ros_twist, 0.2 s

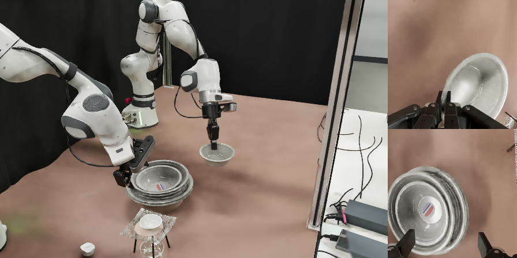R 404 -209 183, 6 42 -91, -10 -90 -42, 88. L 549 128 160, 24 -38 -90, 47 -76 45, 7. Camera 984 -1109 860, -35 83 -43, 92 39 0

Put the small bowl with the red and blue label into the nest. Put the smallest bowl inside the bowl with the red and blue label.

right_twist: {linear: {x: -0.001, y: -0.001, z: -0.002}, angular: {x: 0.01, y: 0.00, z: 0.00}}
right_gripper: {position: 0.088}
left_twist: {linear: {x: 0.000, y: 0.000, z: 0.000}, angular: {x: 0.00, y: 0.00, z: 0.00}}
left_gripper: {position: 0.000}
